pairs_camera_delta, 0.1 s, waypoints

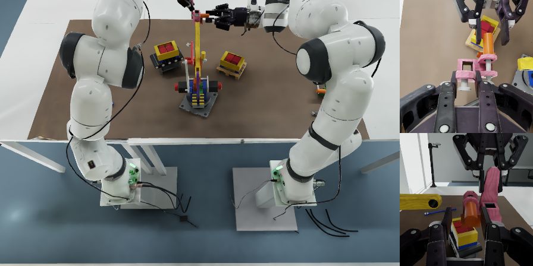R 36 -506 989, -100 0 -1, 0 -91 41, 41. L -38 -553 989, 49 37 79, 0 91 -42, 27. Camera 982, -2 -42 -91

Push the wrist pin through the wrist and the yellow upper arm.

R: position x=-7 y=-6 z=+1 rotation rx=+0.3 ry=-0.1 rz=+0.6 grip=+1 | L: position x=+0 y=+0 z=+0 rotation rx=+0.1 ry=+0.1 rz=+0.0 grip=-27
